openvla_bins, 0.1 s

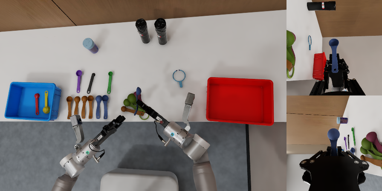R -12 28 746, -74 -58 33, 26 20 94, 15. L -86 89 748, 72 -69 0, -17 -18 -97, 29. Camera 861, -17 -18 -97

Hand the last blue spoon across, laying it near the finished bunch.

123 128 130 129 124 127 0 128 128 128 128 128 128 106
